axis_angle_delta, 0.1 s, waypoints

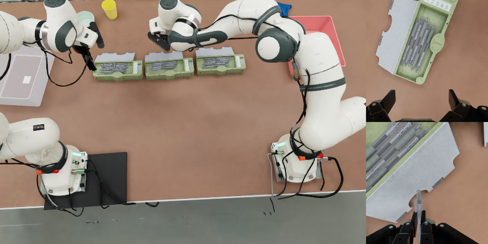R 587 30 69, 22 6 -97, 61 77 18, 10. L 432 393 155, 0 0 -100, -93 -36 0, 88. Camera -247 -3 1105, 35 -2 -94, -5 -100 0

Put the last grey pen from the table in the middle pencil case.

right position: -2.9 -0.2 0.7; rotation: -0.12 0.09 -0.99 11.4; gripper: 0.0
left position: 0.0 0.0 0.0; rotation: -0.95 0.31 -0.06 0.3; gripper: 8.9
